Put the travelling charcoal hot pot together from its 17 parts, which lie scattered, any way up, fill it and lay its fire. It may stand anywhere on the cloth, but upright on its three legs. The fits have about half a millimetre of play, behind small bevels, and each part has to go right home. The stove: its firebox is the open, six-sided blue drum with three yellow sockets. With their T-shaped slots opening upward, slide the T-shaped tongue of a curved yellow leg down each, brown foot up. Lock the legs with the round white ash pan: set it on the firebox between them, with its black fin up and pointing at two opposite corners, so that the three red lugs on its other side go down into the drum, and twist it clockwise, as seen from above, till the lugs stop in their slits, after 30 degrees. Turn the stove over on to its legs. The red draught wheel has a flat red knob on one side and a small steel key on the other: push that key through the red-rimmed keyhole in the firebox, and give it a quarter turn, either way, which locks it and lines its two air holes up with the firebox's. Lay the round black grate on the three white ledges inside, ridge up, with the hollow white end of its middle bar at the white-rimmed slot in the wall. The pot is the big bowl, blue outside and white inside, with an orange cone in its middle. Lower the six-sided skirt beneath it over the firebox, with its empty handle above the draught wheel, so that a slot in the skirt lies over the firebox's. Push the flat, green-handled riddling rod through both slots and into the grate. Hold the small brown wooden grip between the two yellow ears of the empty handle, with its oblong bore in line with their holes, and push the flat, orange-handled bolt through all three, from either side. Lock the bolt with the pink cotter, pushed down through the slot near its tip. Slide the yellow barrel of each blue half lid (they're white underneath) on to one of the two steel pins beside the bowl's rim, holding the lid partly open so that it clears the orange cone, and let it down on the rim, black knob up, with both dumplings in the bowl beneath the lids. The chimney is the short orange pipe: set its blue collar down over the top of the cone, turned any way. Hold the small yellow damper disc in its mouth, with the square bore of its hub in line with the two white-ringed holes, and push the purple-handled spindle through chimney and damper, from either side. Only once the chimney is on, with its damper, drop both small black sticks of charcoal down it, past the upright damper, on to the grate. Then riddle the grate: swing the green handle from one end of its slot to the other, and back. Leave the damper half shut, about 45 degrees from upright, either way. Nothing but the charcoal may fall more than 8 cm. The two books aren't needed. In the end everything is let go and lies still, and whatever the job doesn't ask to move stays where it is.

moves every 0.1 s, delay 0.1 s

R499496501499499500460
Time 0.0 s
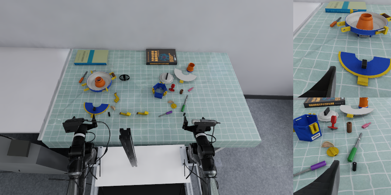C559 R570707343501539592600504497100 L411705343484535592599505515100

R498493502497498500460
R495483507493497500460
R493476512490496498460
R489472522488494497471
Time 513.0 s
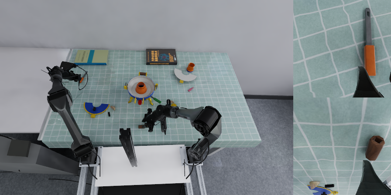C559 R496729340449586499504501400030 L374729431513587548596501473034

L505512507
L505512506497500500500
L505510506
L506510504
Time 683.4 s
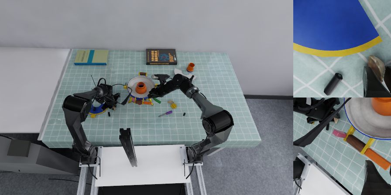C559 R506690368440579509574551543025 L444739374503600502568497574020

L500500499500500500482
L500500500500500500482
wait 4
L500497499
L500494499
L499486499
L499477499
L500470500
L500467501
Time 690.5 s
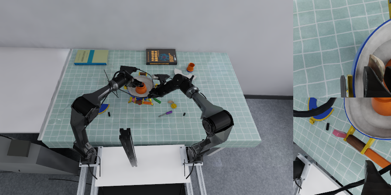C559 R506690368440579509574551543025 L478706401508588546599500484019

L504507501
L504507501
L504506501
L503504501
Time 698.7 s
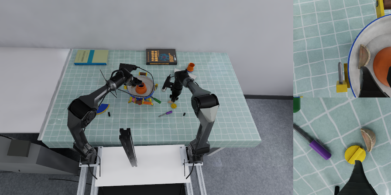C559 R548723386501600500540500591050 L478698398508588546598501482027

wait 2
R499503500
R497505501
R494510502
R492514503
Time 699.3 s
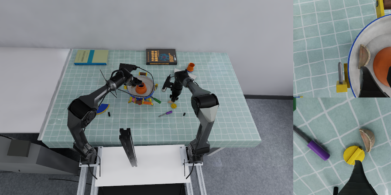C559 R549724386501600500540499592050 L478698398508588546598501482027

R490519504
R489521503501501499500
R492515502
R495513501
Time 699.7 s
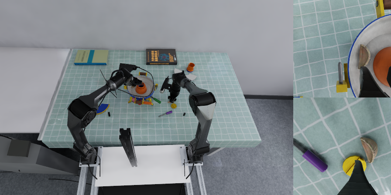C559 R546730388502600500540499592050 L478698398508588546598501482027

R496513501
R497511501
R497511500
R498509500
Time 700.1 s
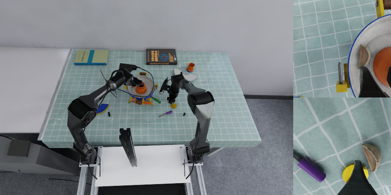C559 R546734388502600501540498591050 L478698398508588546598501482027

R499509500
R499507500
R499507500
R499508500
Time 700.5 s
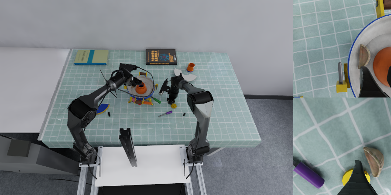C559 R546737388502600501540498591050 L478698398508588546598501482027

R499507500
R499505500
R499503500
hold
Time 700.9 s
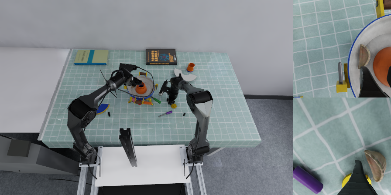C559 R546739388502600501540498591050 L478698398508588546598501482027

hold
hold
hold
R500500499500501500460
R499500499500501500460
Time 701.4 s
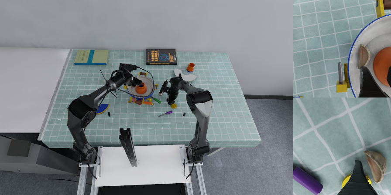C559 R546739388502600501541498591043 L478698398508588546598501482027

R499500499500501500464
R499499500500500501478
R499499500500500501478
R499499500500500500478
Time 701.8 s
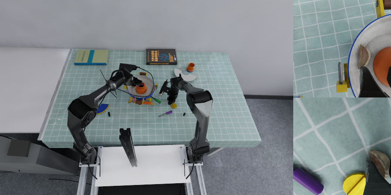C559 R546739388502600501541498591022 L478698398508588546598501482027

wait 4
R499496500
R499493500
R499485499
R497477500
R498470500
R498467500
R500473499
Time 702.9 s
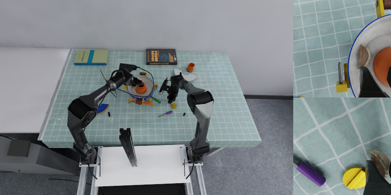C559 R545734388502600501541498591022 L478698398508588546598501482027

R500479499
R500487499
R499491500
R499493500
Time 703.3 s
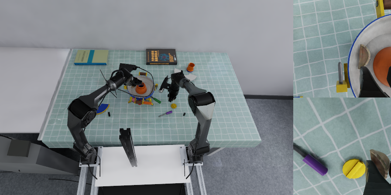C559 R545729388502600501541498591022 L478698398508588546598501482027

R499493500
R500493500
R500493500
R499493500
R499493500
R500493500
R500493500
R499493500
R500494500
R500494500
R497488502502502501490 L494498500
R495482503503504502490 L488496500501499500500
R490469506507508503490 L477493499501497500500
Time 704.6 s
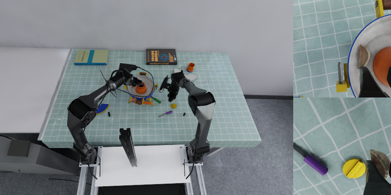C559 R545728388502600502542498591022 L478697398508588547598500482027

R487459507509511503490 L466492498500496500500
R488463506508510503490 L471495499
R489462505508510503490 L469494497500497500500
R489459503509511504490 L465494494500497500500
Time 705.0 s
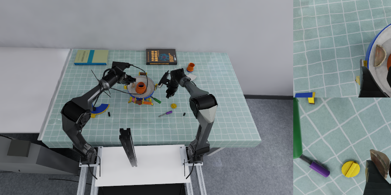C559 R541719391500599510551491585022 L468693398507587548599500486027

R488457503509512504490 L463494493500497500500
R488454502510513505490 L464494493501497500500
R488453500509513506490 L467495492501497500500
R490455499509513506490 L471496492501497500500
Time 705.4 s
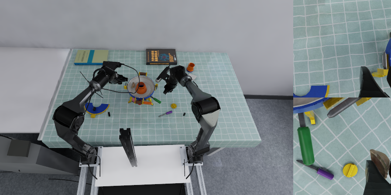C559 R537706392498598520563486577022 L456690396505587549600500490027

R490454497509513507490 L479497494
R490452496509513508490 L485499496
R491454495508512508490 L489501497501499500500
R489454496508514510490 L494502499
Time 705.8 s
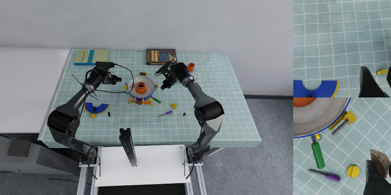C559 R533693391494595530574484565022 L449688393503587550600500493027

R487454497508516511490 L498502500
R491466497506512508490 L500502501
R484480506504513509490 L500503502
R476491515503515510490 L500503502
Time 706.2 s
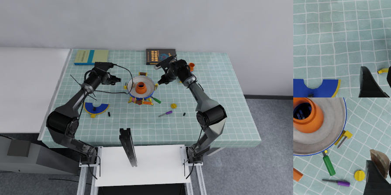C559 R529681391490592538584488552022 L448688393503587550600500493027

R470502522502517511490 L500503502
R468511526501516510490 L500503501
R468515528501515510490 L500503501
R467517527500514510490 L500502501
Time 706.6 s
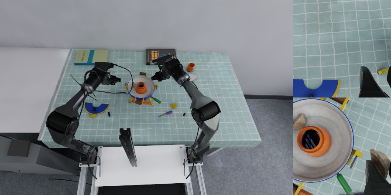C559 R520684397488591540593496536022 L448688393503587550600500493027

R467517525501514510490 L500502501
R467517524501514510490
R477509517501509507490
R477510516501509507490
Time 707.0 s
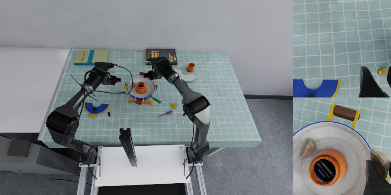C559 R510692404486591540598505521022 L448688393503587550600500493027

R475513516501509507490
R473515517501511508490
R480511512501507506490
R485510509502505505490
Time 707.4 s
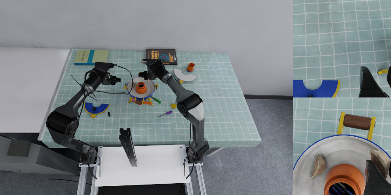C559 R503699408485590540599511510022 L448688393504586550600500493027

R488508509502504504490
R488508508502504504490
R490509506501503503490
R493506505502502503490
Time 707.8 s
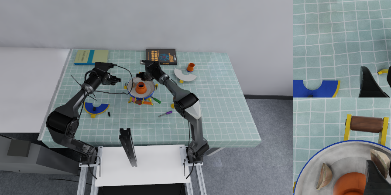C559 R499704410484590541599515505022 L448688393504586550600500493027

R496505504502501502490
R498505504
R499506503
R499504502
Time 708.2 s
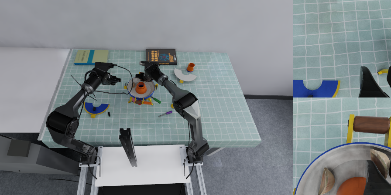C559 R498706411483590541599516504022 L448688393504586550600500493027

R499504502
R499504502
R499502502
R499501502
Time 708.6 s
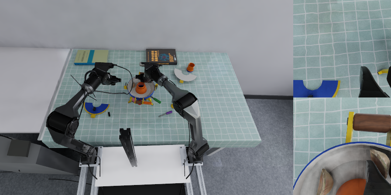C559 R498708411484590541599516504022 L448688393504586550600500493027

R499499502
R499498502
R499498502
R499498502
R499498502
R499498502
R499498502
R499498501
R499498501
R499498501
R499498501
R499498501501500500514
R499498501501500500508
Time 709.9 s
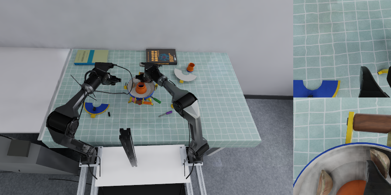C559 R498709411484589542599516504023 L448688393504586550600500493027

R499498501501500501505
hold
hold
hold
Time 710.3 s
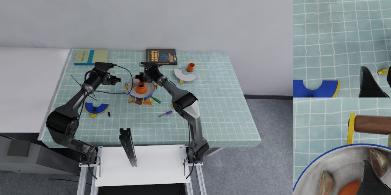C559 R498708412483589543599517504030 L448688393504586550600500493027

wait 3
R501496499
R501493498
R502486495
R504479492
R505475490
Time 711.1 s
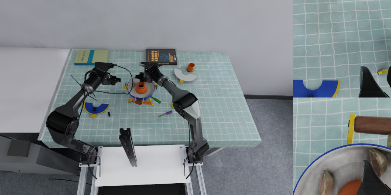C559 R498707411483589543598517504030 L448688393504586550600500493027

R505474488
R503478490
R501482492
R500489494
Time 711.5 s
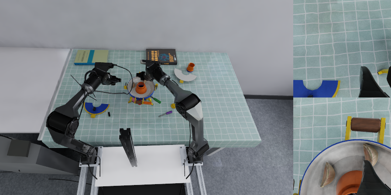C559 R499700409483588543598517504030 L448688393504586550600500493027

R499493495
R499495496
R499495496
R499495497
R499495497
R499495497
R499496497
R499496497
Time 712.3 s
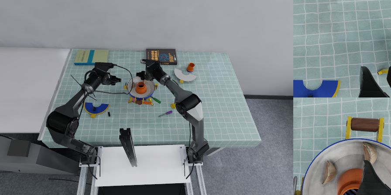C559 R499699409483589543599517504030 L448688393504586550600500493027

R499496497
R499496497
R499496497
R499496498
R500497498
R500497498
R500497498
R500497498
R500497498
R500497498
R500497498
R500497498
R500498498
hold
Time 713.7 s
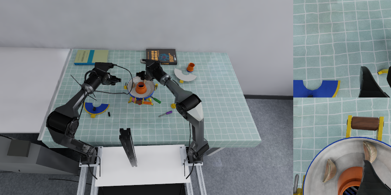C559 R499698408483589543598517503030 L448688393504586550600500493027

hold
hold
hold
L499502500499498499515
L497504499498496499515
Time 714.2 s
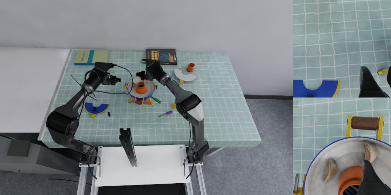C559 R499698408483589543598517504030 L448688393504586550600500493031

L494510497496491497507
L491515496495487496500
L488521494493483496500
L486525493492481495500
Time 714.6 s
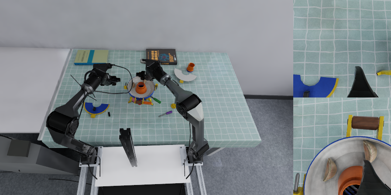C559 R499698408483589543598517504030 L446690392502587548600496503041

L485526491491479496500
L485526490491478496500
L485525489491478496500
L484525489492478497500
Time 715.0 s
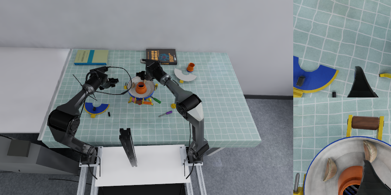C559 R499698408483589543598517504030 L442697390497591542596491526041

L483525488492478497500
L484524487492478498500
L484523486492477498500
L484523486492477498500
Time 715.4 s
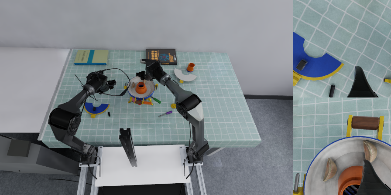C559 R499698408483589543598517504030 L438704387492593535586489550041

L483523485492477499500
L483523484493477499500
L483522483493477500500
L483521483493477500500
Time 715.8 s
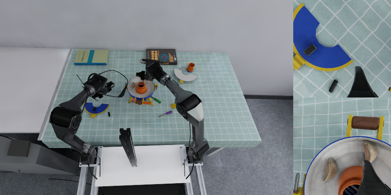C559 R499698408483589543598517504030 L433710383487595527570490571041

L483520483493477501500
L483520482493477501500
L483519481494477502500
L483519480494477502500
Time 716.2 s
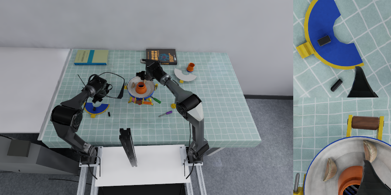C559 R499698408483589543598517504030 L429716380482597519550492587041

L488514485495484502500
L489512486495485502500
L489512486495486503500
L489512485495486503500
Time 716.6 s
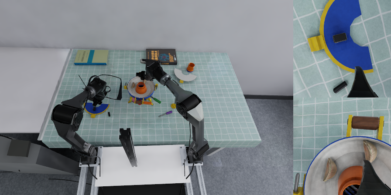C559 R499698408483589543598517504030 L425719376479597513532494595041

L489511485495487503500
L490509486495489503500
L491508487495490503500
L491508487495491503500
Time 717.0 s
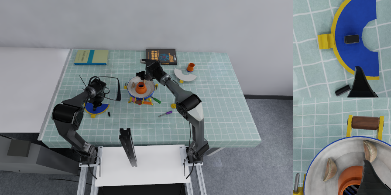C559 R499698408483589543598517504030 L423722373476597508518496598041

L493507489496493502500
L493506490496494502500
L493506490496494502500
L494505491496496502500
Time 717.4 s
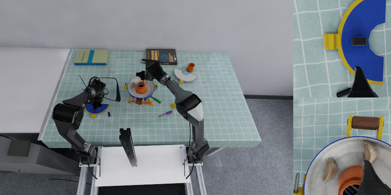C559 R499698408483589543598517504030 L422723372475597506511497599041

L495504492496497502500
L496503493496499502500
L497503493496499502500
L497503493496500502500
